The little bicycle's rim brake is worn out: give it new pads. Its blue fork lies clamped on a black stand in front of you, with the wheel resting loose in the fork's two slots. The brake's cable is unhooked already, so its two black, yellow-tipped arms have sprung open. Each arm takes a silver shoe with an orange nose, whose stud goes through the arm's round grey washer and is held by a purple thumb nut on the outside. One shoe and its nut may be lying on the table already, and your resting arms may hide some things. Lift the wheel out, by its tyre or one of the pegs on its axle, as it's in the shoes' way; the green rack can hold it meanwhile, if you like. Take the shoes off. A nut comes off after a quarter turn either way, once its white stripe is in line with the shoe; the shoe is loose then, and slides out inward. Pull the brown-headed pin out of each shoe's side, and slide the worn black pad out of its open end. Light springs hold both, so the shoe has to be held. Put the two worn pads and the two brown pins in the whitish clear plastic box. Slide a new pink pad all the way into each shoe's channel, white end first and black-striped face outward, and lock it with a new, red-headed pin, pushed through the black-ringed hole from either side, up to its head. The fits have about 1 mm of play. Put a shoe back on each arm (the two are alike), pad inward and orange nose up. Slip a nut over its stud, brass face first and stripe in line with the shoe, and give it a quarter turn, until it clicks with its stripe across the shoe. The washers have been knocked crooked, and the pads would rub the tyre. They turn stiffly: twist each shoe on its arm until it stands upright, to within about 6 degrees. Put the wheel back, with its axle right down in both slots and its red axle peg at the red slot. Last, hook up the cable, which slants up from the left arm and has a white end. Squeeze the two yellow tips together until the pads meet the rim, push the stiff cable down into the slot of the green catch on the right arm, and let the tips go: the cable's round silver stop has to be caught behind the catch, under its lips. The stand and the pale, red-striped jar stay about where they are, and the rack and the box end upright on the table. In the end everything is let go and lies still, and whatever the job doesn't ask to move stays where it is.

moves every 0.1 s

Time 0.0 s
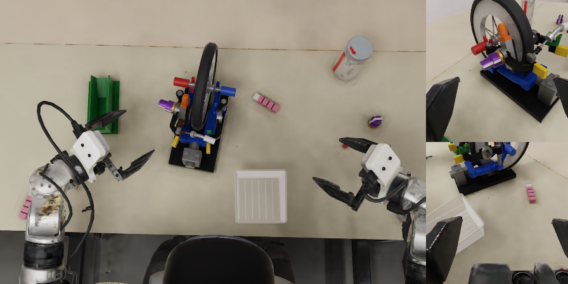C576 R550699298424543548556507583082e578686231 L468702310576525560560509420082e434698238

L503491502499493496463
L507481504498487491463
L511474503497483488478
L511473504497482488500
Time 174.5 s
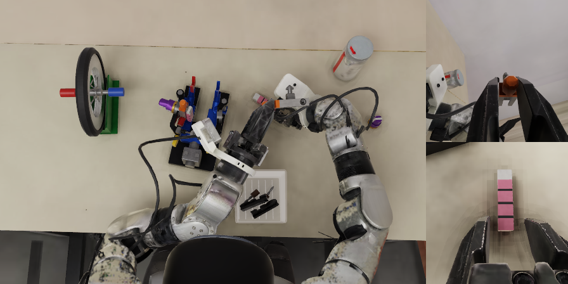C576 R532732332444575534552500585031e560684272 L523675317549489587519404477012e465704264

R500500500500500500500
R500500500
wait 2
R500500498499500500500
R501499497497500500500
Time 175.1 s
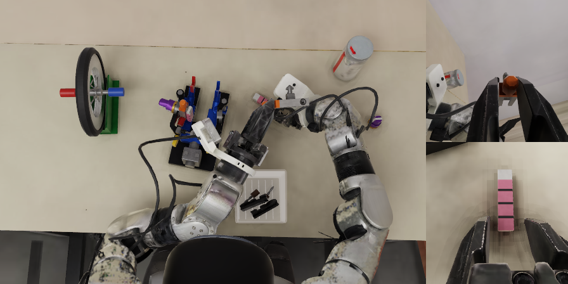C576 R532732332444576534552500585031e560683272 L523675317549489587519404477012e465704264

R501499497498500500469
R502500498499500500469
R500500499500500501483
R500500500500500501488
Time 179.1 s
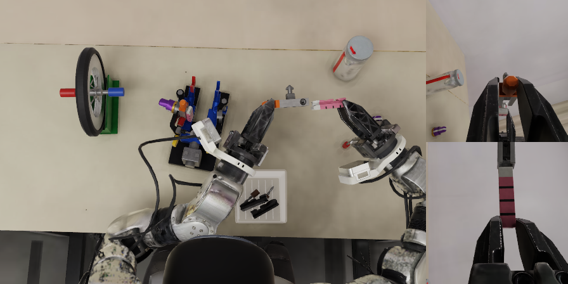C576 R552679318428471563517405475012e576684252 L523675317549489587519404477012e465704264

R501497500
R501498500
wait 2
R498500500500501502490
R495500500499501504490
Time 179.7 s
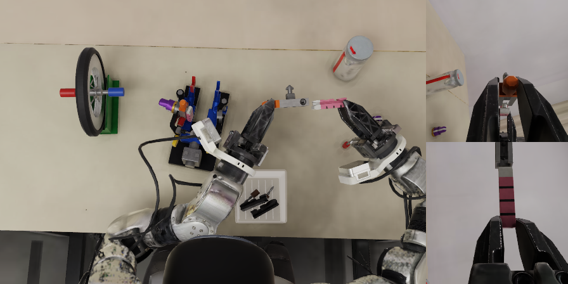C576 R552679318429470563519405475012e576685251 L523675317549489587519404477012e465704264

R494500500499501504490
R496499500
hold
hold
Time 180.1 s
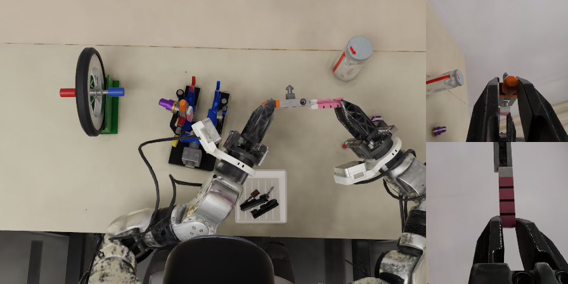C576 R551679318430468564521405475012e576686250 L523675317549489587519404477012e465704264

hold
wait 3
R498500500
R495500500500499499490
R494499499
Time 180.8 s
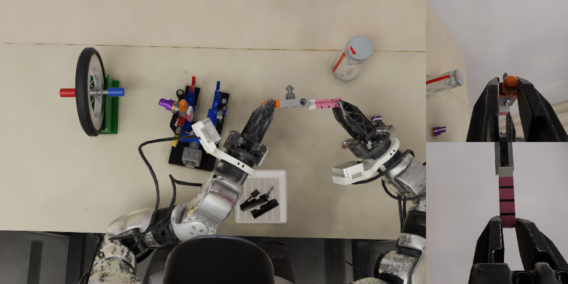C576 R550679318430468564521405476012e576686250 L523675317549489587519404477012e465704264

R493499499
R492498498
R492497499
R493497499
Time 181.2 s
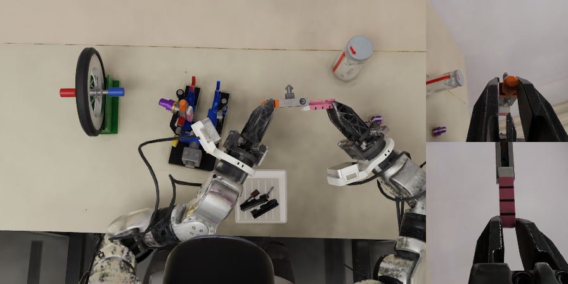C576 R547679317429469563521405476012e575687249 L523675317548489587519404477012e465704264

R493498499
R493498499
R494498499
R494498499
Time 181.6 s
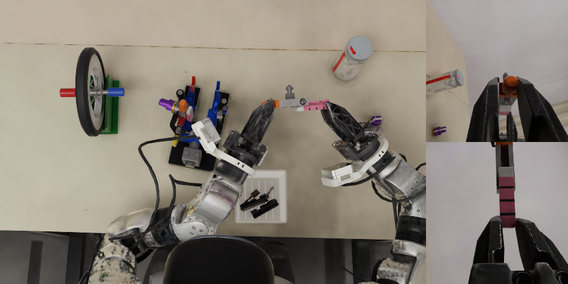C576 R545679317429469563521405476012e575689247 L523675317549489587519404477012e465704264

R493497499
R494498499
R494497499
R493498499
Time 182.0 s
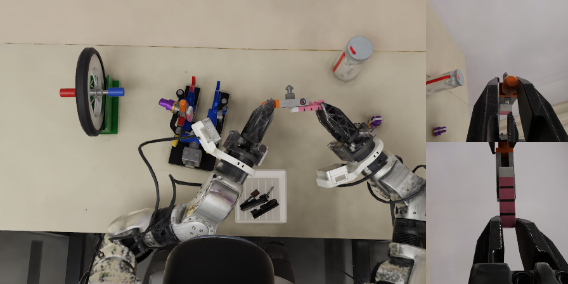C576 R543678316429469563521405476012e575689246 L523675317549489587519404477012e465704264

R494498500
R493498500
R493498499
R494498499
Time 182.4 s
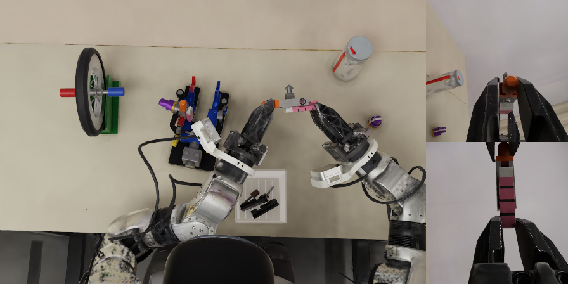C576 R540678316429469563521405476012e574690246 L523675317548489587519404477012e465704264

R494498499
R492498499
R493498499
R496499500
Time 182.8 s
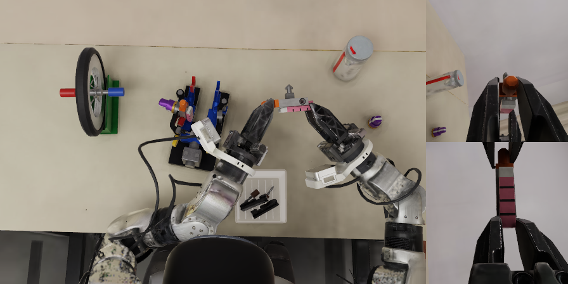C576 R538677316429469564520405476012e574691245 L523675317548489587519404477012e465704264

hold
hold
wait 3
R499500499500499500515
R499500499500500500515
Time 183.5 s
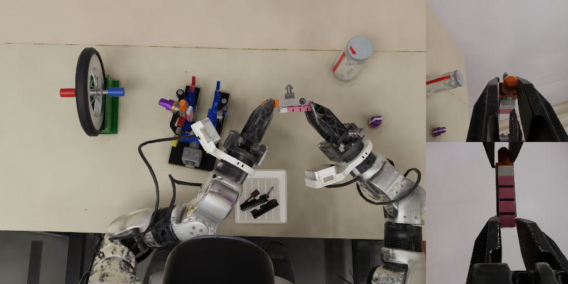C576 R538677316430468564521405476019e574691245 L523675317549489587519405477012e465704264

R499500500500500500511
L498500501
L498500501
hold
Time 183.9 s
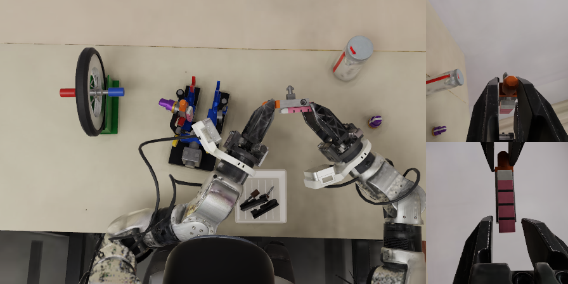C576 R538677316429468563521405476025e574691245 L524675317549489587519405477012e465704264

hold
R514504502497501502500
R527509503494501503500
R527512500488502507500 L500500500506502504490
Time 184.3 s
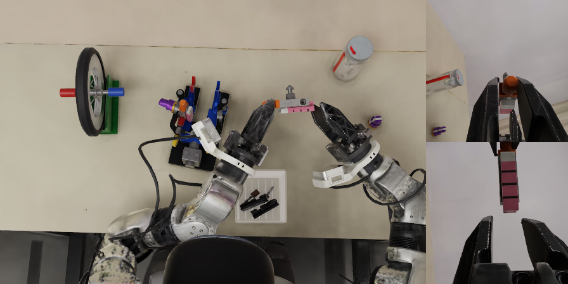C576 R543679317431470566523405480025e575690244 L523675317549488586519405476012e464704265

R521514498484503510500 L500500499513505508490
R515514496481503512500 L500501498517507511490
R514514496481504512500 L502501497517508512490
R513514496481504512500 L502501497517508512490
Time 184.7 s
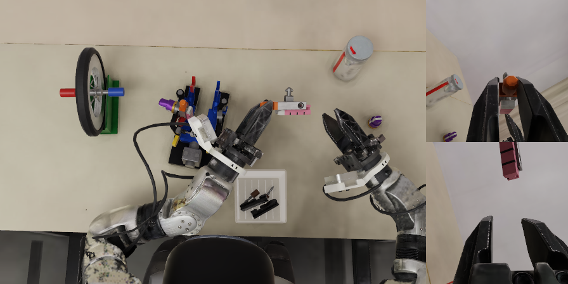C576 R549686315438477575536407501025e577689240 L523675316558478579527414456012e458702265

R512513496481504512500 L502501498517507512490
R513513496481504512500 L501500499517508512490
R513515496481504512500 L500500499517508512490
R513516496481504512500 L499500499516509512490
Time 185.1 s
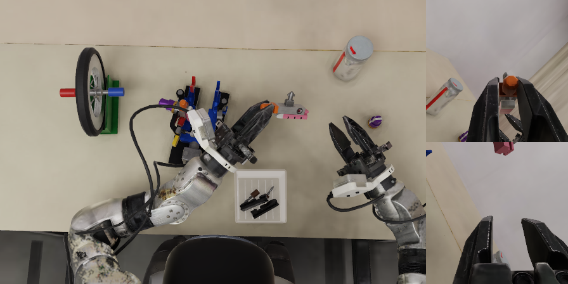C576 R554691313445487583550415519025e578687235 L523675315569471566532431436012e451698267

R513518496481504512500 L499501499515509513490
R513519496480504512500 L499501499514510514490
R513520496480504511500 L498501499513510514490
R513522495480505511500 L498501499512511514490
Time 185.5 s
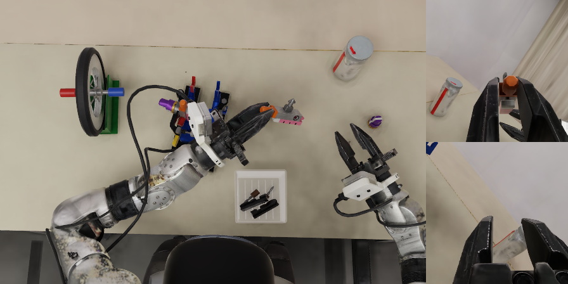C576 R558698312451499587563430535025e579684232 L523675313582472550532450420012e446692270

R513523495480505511500 L497501500510512515490
R513524495480504512500 L497501500508512515490
R513525495480504511500 L496501501506512515490
R515527494480505511500 L496501501504513515490
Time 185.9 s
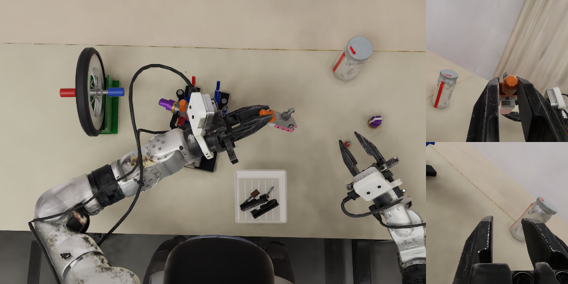C576 R562706310454512588574450546025e580683230 L523676312593484532525465410012e442684273

R516529494479505511500 L495501501502514516490
R515529494479505511500 L494501501499514515490
R515530494479505510500 L493501502496513514490e500480508
R515528494481504510500 L493500502493512512490
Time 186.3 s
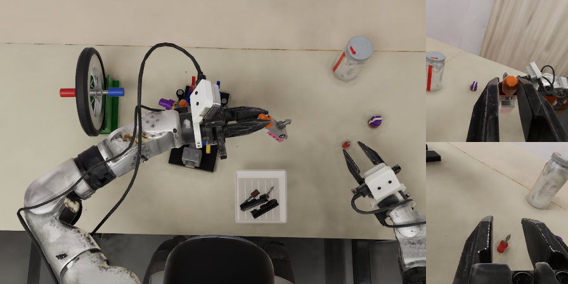C576 R566716308455527585582474551025e580683230 L523678310599503512513468406012e441675276

R514525495483504509500 L493497504492511510490
R511520496486503507500 L494493504493508506490
R509517495488502505500 L494495505493505504490
R508515496490502504500 L495496504493504502490
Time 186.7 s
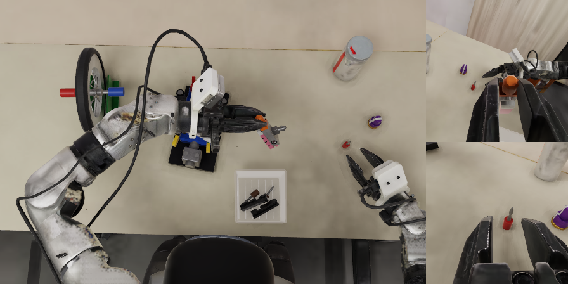C576 R569722306455536582585490551025e580683231 L521679309599514499504462408012e443671278

R507513497492502503500 L496494505494503501490
R506511497493502503500 L496493506495502501490
R506510497494502502500 L496492505495501500490
R506510497494502502500 L497492505495501500490e505501503
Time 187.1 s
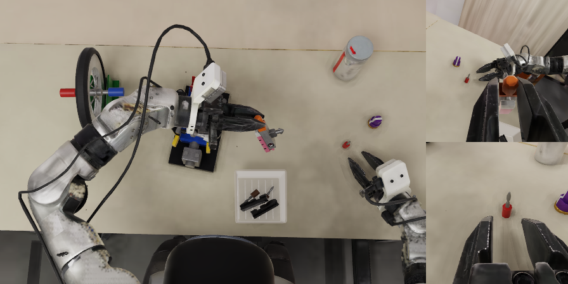C576 R571726306455540580587498549025e579684232 L521679309598517493501455411012e445669280

R504507498496501501500 L497492505497500499490e504503502
R503504498 L496490506493503499490
R503502498 L494490506488506500490
R502502499 L495492505483508501490
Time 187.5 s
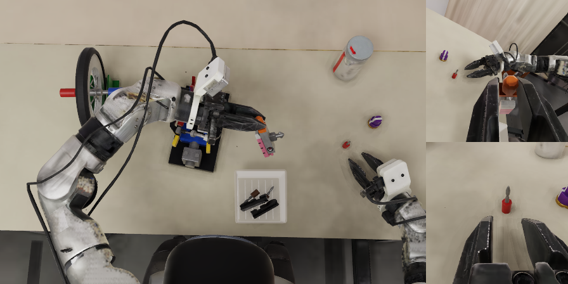C576 R571727305455541579587501549025e579684232 L521678308597517482494445416012e448669282

R502501499 L494496504481508502490
R502501499 L494496505487503501490
R502501499 L494495506494499500490
R502501499 L496494505
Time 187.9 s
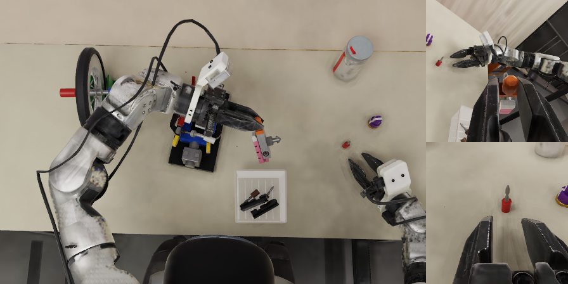C576 R571727305455541579587501549025e579684232 L520679307595517473491434426012e452667284

R502501499 L497493506500498498490
L497492506501498498490
L498493506501498498490
L499494504
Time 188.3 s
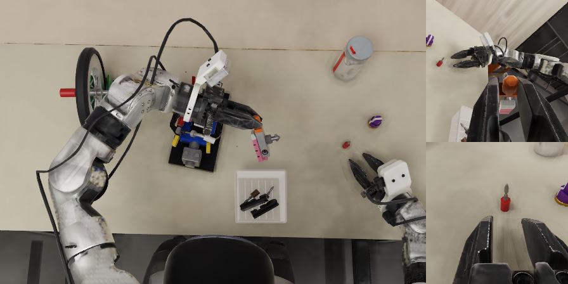C576 R571727305455541579587501549025e579684232 L520678308595516474491434426012e452667284

L499494503
L500495502
L500497501
hold
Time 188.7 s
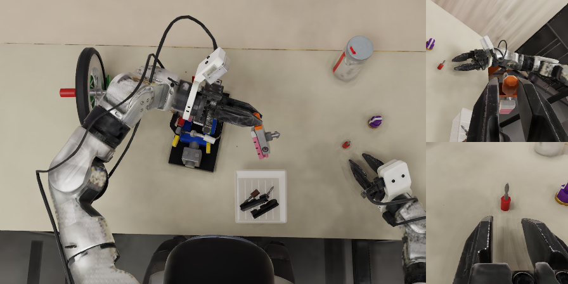C576 R571727305455542579587500549025e579684232 L520677309595516475491434425012e452666284

hold
hold
R496504508
R492508515
R489511518499500499500
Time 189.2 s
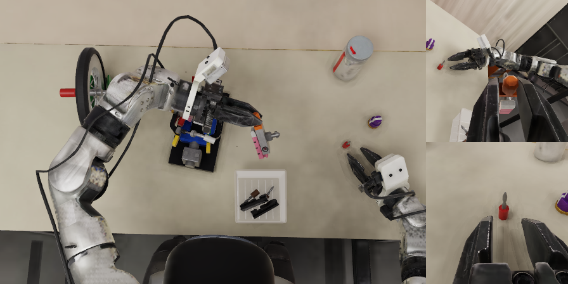C576 R570728309455540580587499549025e579686235 L520677309596515475491434425012e452666284

R490514515
R492511510
R493509507
R495505503
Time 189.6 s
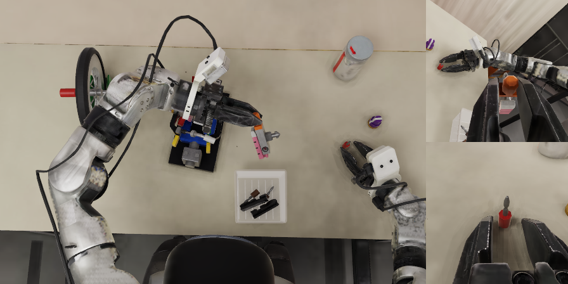C576 R568731312456542579587499549025e577688238 L520677309596515475491434425012e452666284

R496503502
R496502501
R496501502
R495501502500499501474
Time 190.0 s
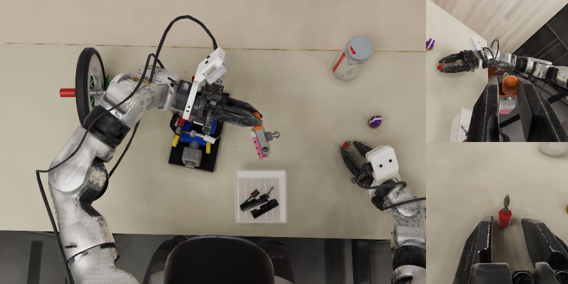C576 R568731312456543579587499549019e577688238 L520677309596515475491434425012e452666284

R496501502500499501474
R497501501500499500488
R498501500500499500490
R498501500500500500490
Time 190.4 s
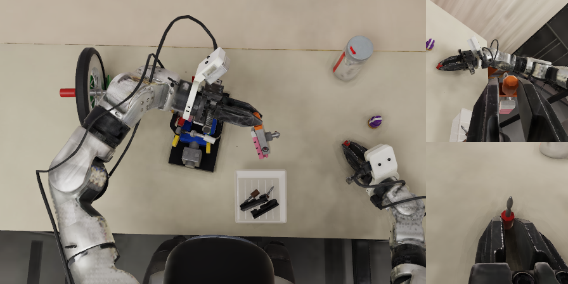C576 R568731313456542579587499549010e577688239 L520677309596515475491434425012e452666284

R499500499500500500490
R495486499502498499490
R491471499504496498490
R482466500509491496490
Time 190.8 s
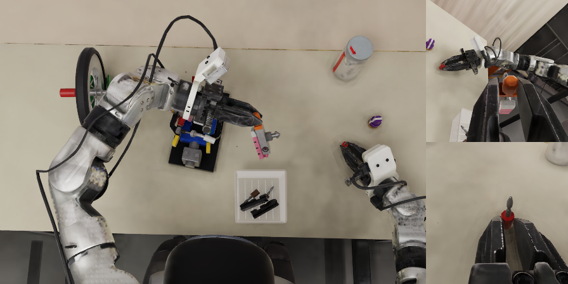C576 R565727312453543578585496553010e578686237 L520677309596515475491434425012e452666284

R473467503514488496490
R470472502516486494490
R471474500517485492490
R471476500517485491490
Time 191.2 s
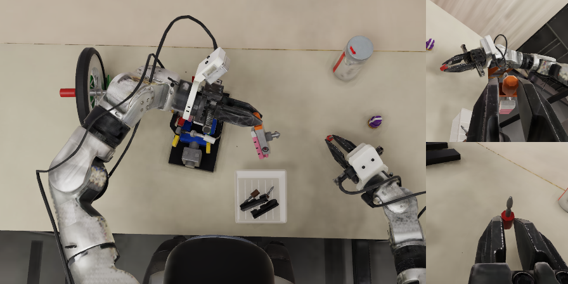C576 R555718313443533575574480564010e579684237 L520677309596515475491434425012e452666284

R470477500517485491490
R469476500517484492490
R469477499517484492490
R470477499517485492490
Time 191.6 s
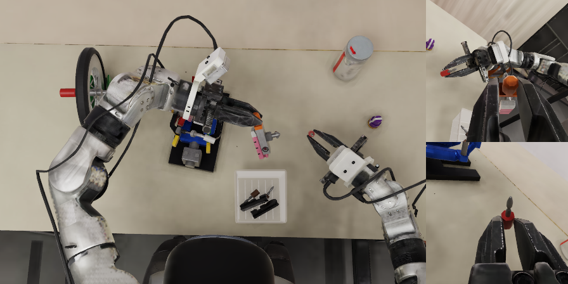C576 R545711313433526569558460571010e579684239 L520677309596515475491434425012e452666284

R469478498517485492490
R468477498517484493490
R468477499517484493490
R468478498516484492490
